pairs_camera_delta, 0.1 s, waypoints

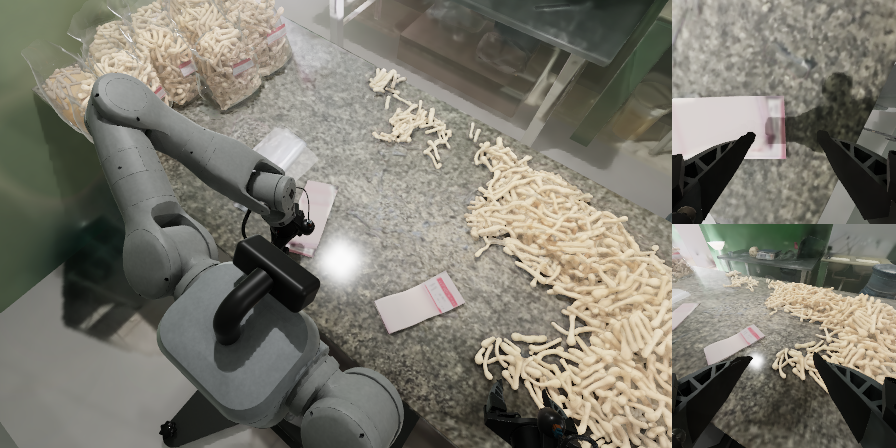R 347 307 743, 24 -39 89, 95 26 -15, 82. L -113 59 1084, 12 51 85, -29 84 -46, 82. Camera 1025, -1 -48 -88

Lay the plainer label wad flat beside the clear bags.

L: position x=-4 y=+1 z=+2 rotation rx=+0.3 ry=-0.4 rz=+0.6
